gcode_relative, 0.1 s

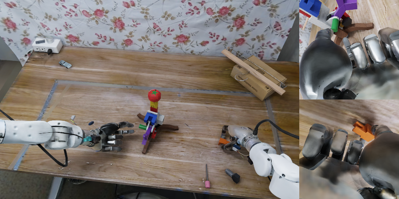R 490 -305 16, 16 47 -87, -95 31 0, 19, tips 32 -144 243, 31 -174 243, 29 -143 144, 51 -138 138, 63 -148 117. L 483 62 94, 22 -98 0, 1 0 -100, 32, tips -44 149 230, -42 190 229, -14 157 133, 6 159 130, 23 168 117. Camera 36 -36 891, 60 4 -80, 6 -100 0

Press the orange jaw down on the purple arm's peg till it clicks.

T1 G91 G1 X0.2 Y-0.2 Z0.3 A0.0 B0.0 C0.0 S0.0
T2 G91 G1 X0.0 Y0.0 Z0.0 A0.0 B0.0 C0.0 S33.9
